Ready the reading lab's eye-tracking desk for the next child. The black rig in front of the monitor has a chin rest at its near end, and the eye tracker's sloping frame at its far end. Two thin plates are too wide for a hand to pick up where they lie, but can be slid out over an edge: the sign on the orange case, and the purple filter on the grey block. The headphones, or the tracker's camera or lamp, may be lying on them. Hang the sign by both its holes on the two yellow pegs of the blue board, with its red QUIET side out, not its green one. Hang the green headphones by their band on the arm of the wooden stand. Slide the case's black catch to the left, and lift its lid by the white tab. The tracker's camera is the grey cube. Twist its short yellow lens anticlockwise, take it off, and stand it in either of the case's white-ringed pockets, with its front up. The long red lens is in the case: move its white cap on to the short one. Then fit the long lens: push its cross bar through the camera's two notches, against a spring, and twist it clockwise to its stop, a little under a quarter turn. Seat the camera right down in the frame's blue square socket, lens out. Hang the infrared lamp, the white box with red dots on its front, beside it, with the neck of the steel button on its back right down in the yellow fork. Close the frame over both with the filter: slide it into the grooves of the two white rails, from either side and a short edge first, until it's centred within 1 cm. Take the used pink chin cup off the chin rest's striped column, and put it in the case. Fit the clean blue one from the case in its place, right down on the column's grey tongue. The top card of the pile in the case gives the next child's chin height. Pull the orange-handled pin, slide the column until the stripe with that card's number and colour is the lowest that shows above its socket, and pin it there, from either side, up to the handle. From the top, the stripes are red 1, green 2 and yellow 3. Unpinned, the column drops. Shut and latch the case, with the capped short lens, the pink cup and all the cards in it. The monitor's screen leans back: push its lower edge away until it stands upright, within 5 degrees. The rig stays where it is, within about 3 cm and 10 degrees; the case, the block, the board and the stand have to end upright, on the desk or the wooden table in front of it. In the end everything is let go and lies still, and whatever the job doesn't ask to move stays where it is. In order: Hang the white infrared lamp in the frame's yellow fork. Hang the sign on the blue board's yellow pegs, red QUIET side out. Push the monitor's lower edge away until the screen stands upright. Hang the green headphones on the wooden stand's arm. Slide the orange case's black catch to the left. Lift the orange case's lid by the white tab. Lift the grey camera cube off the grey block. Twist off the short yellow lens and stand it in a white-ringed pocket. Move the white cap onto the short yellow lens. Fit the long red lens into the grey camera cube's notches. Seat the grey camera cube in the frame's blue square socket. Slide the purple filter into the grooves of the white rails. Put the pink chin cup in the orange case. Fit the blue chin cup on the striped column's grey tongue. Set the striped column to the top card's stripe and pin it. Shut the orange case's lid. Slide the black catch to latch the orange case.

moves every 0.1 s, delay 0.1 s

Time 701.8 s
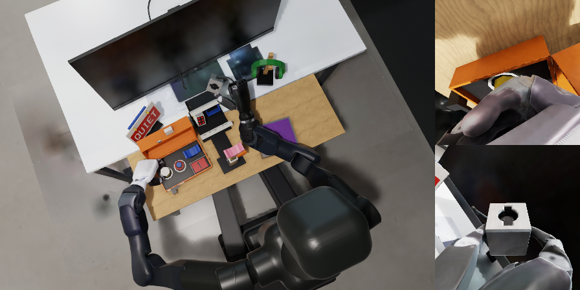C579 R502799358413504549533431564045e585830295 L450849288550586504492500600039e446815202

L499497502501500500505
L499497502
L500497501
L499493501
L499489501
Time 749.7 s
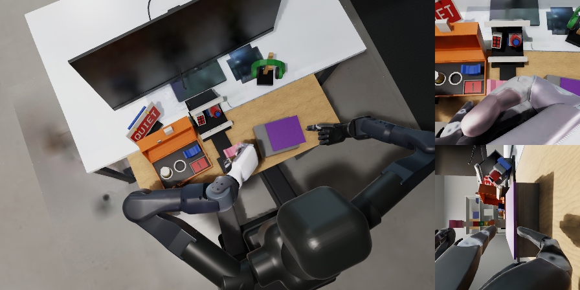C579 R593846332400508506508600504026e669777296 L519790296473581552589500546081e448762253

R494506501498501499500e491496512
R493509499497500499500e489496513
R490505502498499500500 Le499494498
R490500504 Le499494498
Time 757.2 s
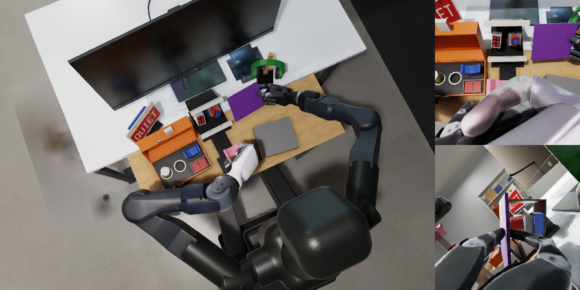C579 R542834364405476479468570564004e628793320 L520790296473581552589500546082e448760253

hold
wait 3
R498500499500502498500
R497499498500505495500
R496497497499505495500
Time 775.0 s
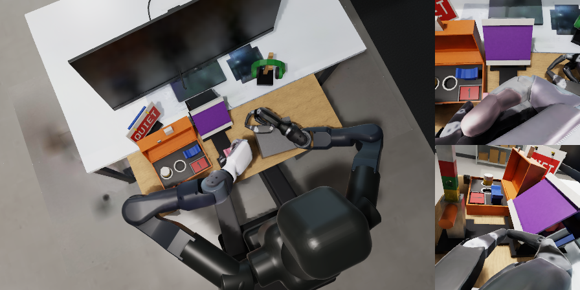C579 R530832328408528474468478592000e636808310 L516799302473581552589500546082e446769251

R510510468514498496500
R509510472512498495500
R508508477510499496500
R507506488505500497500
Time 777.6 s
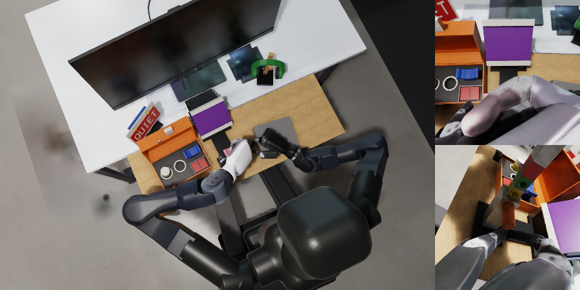C579 R535837306412544482459450576000e641814303 L516799302473581552589500546073e446771251

L500500500500500500460
L501500500500500500460
L500500500500500500460
L500500500500500500460
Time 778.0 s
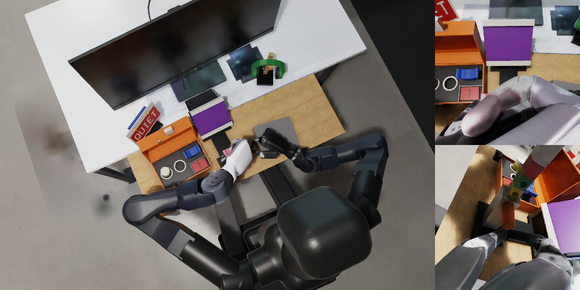C579 R535837306412544482459450576000e641814303 L516799302473581552589500546064e446771251

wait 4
L501497501
L502494501
L502487501
L501481501
L500478502
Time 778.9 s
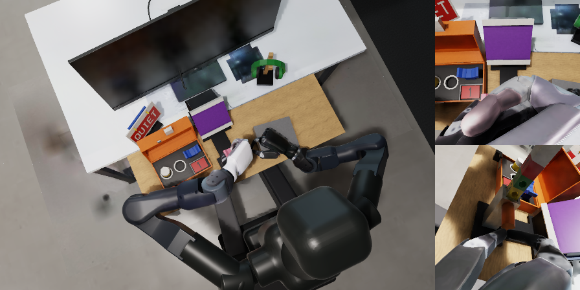C579 R535837306412544482459450576000e641814303 L516797301473582551589500546064e446769251

L500479502
L499486502
L499493502
L499498500
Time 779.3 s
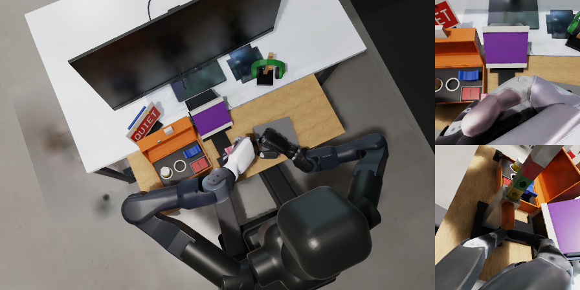C579 R535837306412544482459450576000e641814303 L517791302474581552589499546064e446764251

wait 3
R500500500500500500539 L488502491503499499490
R500500500500500500539 L476505482505497497490
R500500500500500500521 L470508478505496497490
R500500500500500500506 L470517484502496497490
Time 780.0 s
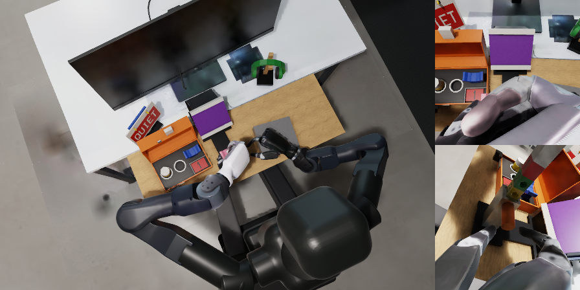C579 R535837306412544482459450576030e641814303 L512791298474579556588496547064e442766245

L470524489500496497490
L471529491499495497490
L471531493498495498490e490525463
L471533495497496499490
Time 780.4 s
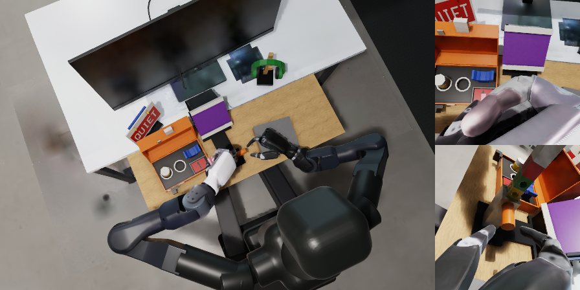C579 R535837306412544482459450576031e641814303 L501798294475578557586491550064e436773230

L473531497498496499490
L472530496499495500490
L471531496499495500490
L472531495499496500490
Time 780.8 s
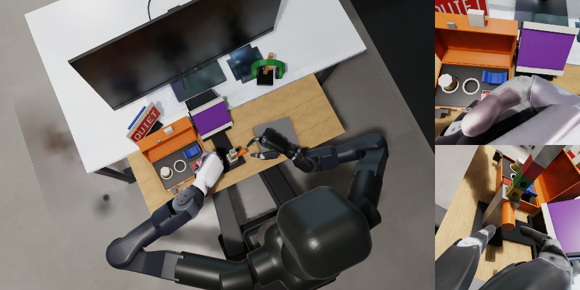C579 R535837306412544482459450576031e642814303 L491808294473578557584490554064e433779218

Re502504496 L472531493497497501490
Re502504496 L471530490496499501490e497496474
L471527490497500501490e497493476
L469526488496500502490
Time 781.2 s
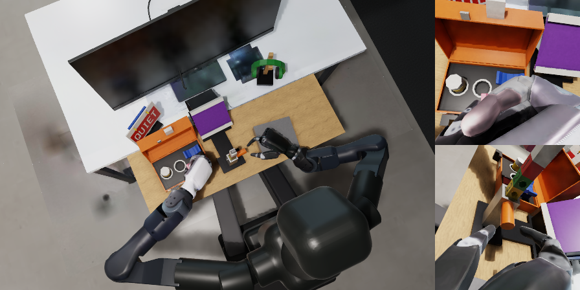C579 R535837306412544482459450576031e642814302 L481818292472578555583492555064e432781208

L469526487496501502490
L471525486496502502490
L476526488496501502490
L483525491497501502490e500496495
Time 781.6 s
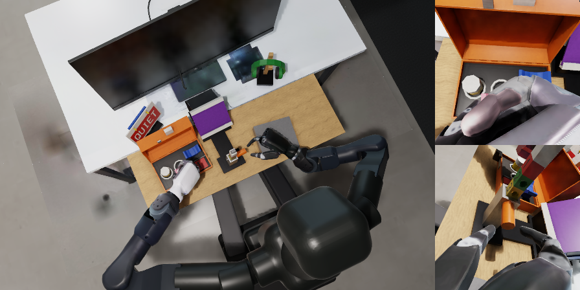C579 R535837306412544482459450576031e642814302 L471827289471580553585496553064e432779201

L489523493497501501490e500497499
L491516495
L494510500
L498510500
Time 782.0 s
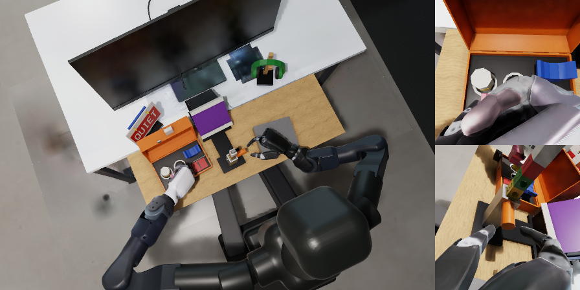C579 R535837306412544482459450576031e642815302 L466835286471581550586499552064e432779200

L500510500
L501510500
L502509500e500500505
L502509500e500499505
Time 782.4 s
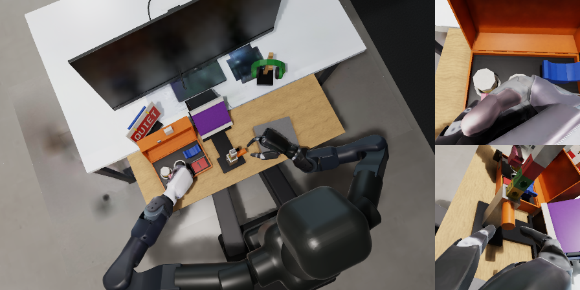C579 R535837306412544482459450576031e642815302 L465839285470581550585500552064e432780200

L501507501
L501503503
L502501502
hold
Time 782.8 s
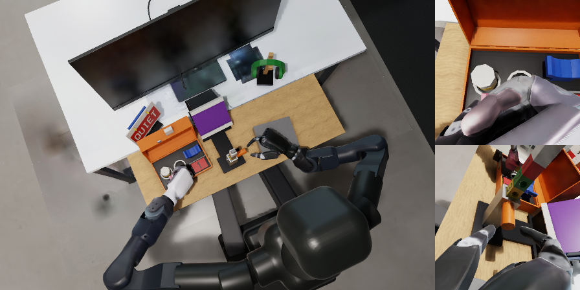C579 R535837306412544482459450576031e642815302 L465841285470582549585500552064e432780201

hold
hold
L502503501
L502506500
L502509499
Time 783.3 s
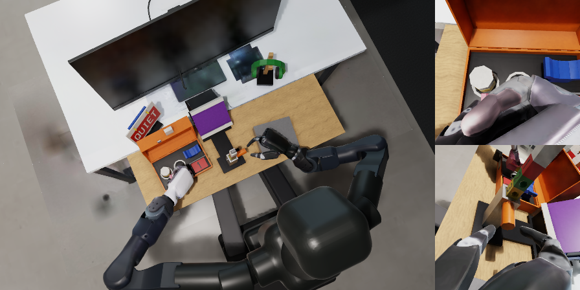C579 R535837306412544482459450576031e642815302 L465841286470581550585500552064e432781201

L502508499
L502508500
L501508500
L501506500
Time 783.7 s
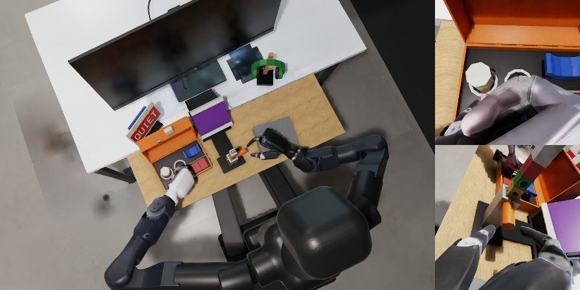C579 R535837306412544482459450576031e642815302 L466844286470581550585500552064e432782202

L501503499
hold
hold
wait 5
L500501500500500500528
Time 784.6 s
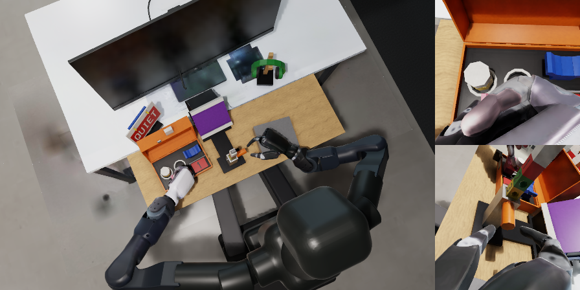C579 R535837306412544482459450576031e642815302 L466845286470581551585499552064e433783202

L500500500500500500528
L500500500500500500516
L500499501500500500505
hold
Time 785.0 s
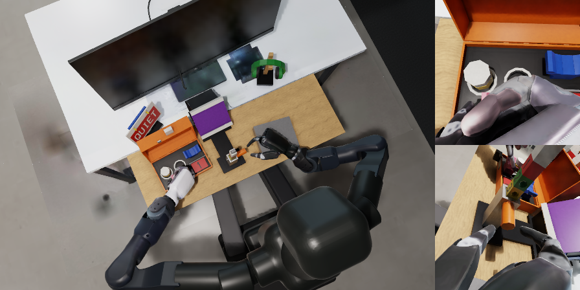C579 R535837306412544482459450576031e642815302 L466845286470581550585499552081e433783202

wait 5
L500495499
L501491498
L506481503
L509472508501500501500
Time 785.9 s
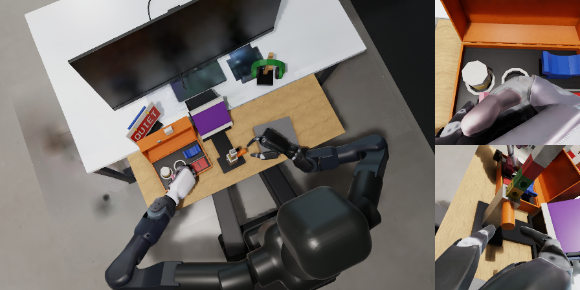C579 R535837306412544482459450576031e642815302 L467844286470581550585499552081e433783203

L513478522503502502500
L516491530503503502500
L517500532503502501500
L514501521
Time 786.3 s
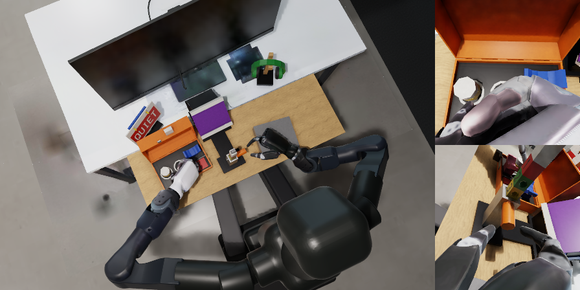C579 R535837306412544482459450576032e642815302 L471837293469579553586500551081e433782208

L510501517
L508501517501501501500
L507501516
L508501513e502499516
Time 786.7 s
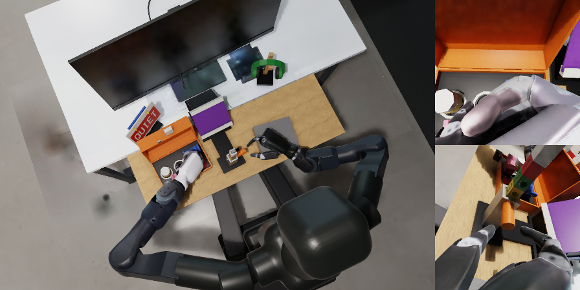C579 R535837306412544482459450576032e642815302 L475838300469578554586499551081e434785215

L506501510501501501500e502497514
L504500509
L504500508
L503500508
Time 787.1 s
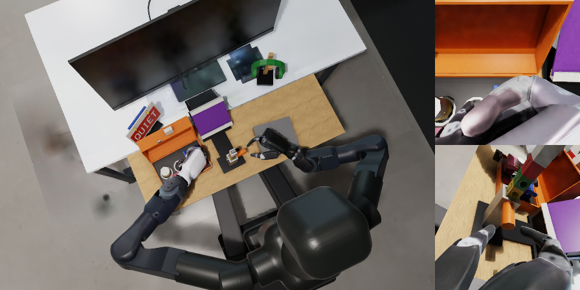C579 R535837306412544482459450576032e642815302 L477838304469577555587500549081e435785220

L503500508501501500500
L503500507
L502501503
hold
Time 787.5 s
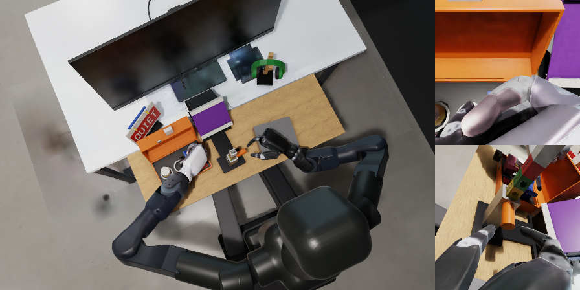C579 R535837306412544482459450576032e642815302 L478838307469577556587499549081e436786222

hold
hold
L499506502
L499509503
L500511502
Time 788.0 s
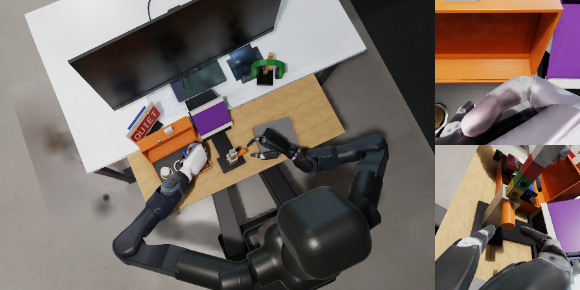C579 R535837306412544482459450576032e642815302 L478839308469577556587500549081e436787223

L501508501
L500507501
L500506502
L499508501
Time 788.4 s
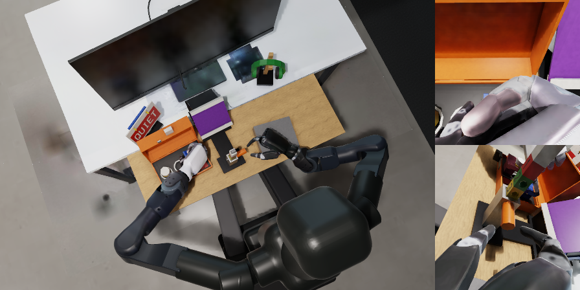C579 R535837306412544482459450576032e642815302 L478842308469577556587500549081e436788224

L500508501
L500507501
L500504501
L500502500
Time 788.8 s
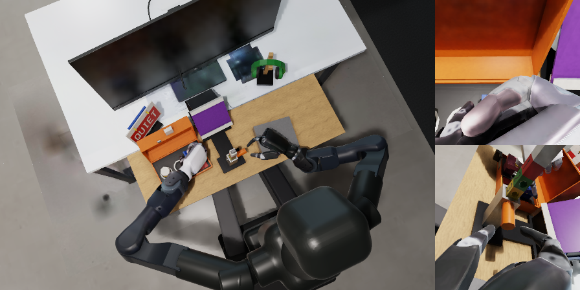C579 R535837306412544482459450576032e642815302 L477845309469577556587500549081e437790224

hold
hold
L500500500500500500460
L500501500500500500460
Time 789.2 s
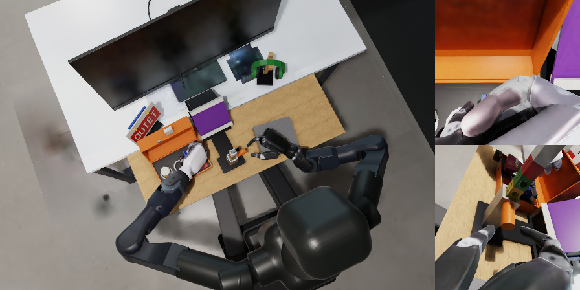C579 R535837306412544482459450576032e642815302 L477845309469577556587500549073e437790224

L500501500500500500460
L500500500500500500460
L500500500500500500460
L500500499500500500460
